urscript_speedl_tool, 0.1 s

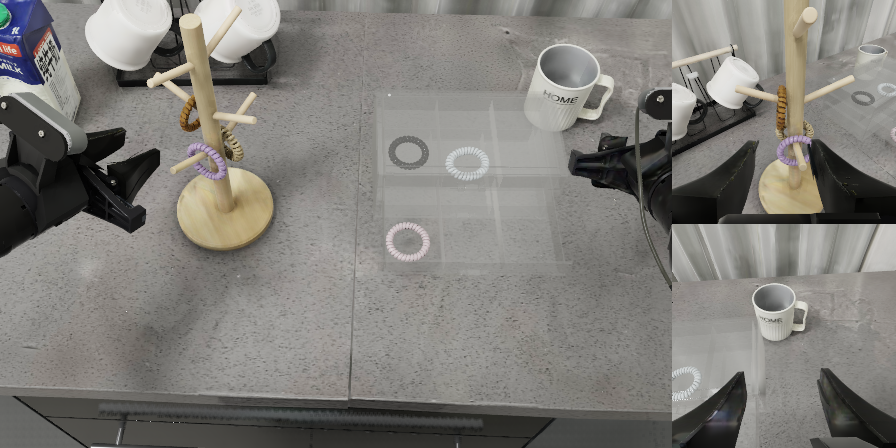R 312 577 429, 8 54 84, 100 0 -10, 54. L -206 566 413, 54 35 77, 81 3 -58, 35. Camera 793, 0 87 50, 100 0 0

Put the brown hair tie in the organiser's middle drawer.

speedl(in_tool([0.000, 0.000, 0.000, 0.00, 0.00, 0.00]), a=5) # right
rq_move(113) # right
speedl(in_tool([-0.001, 0.004, 0.023, 0.00, 0.00, 0.00]), a=5) # left
rq_move(162) # left
